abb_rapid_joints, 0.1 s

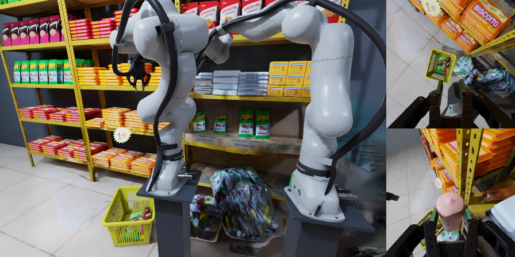R joints 78 6 -22 -105 39 164 -34, 420 334 1045, 32 78 -54, 90 -43 -9, 55. L joints 33 -53 13 -149 8 114 4, 241 569 944, 25 17 -95, 62 -79 3, 38. Camera -731 19 1032, 93 22 -29, 23 -97 -1
T_ROB_R: MoveAbsJ [78.4,5.5,-21.9,-105.1,39.2,163.8,-34.2], vmax, fine, tool0;
T_ROB_R: g_MoveTo 54.8;
T_ROB_L: MoveAbsJ [33.2,-52.8,12.6,-148.8,7.9,114.0,4.5], vmax, fine, tool0;
T_ROB_L: g_MoveTo 38.3;

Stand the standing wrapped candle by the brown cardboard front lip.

T_ROB_R: MoveAbsJ [75.2,2.9,-18.2,-107.2,35.6,162.6,-27.4], vmax, fine, tool0;
T_ROB_R: g_MoveTo 44.4;
T_ROB_L: g_MoveTo 38.0;
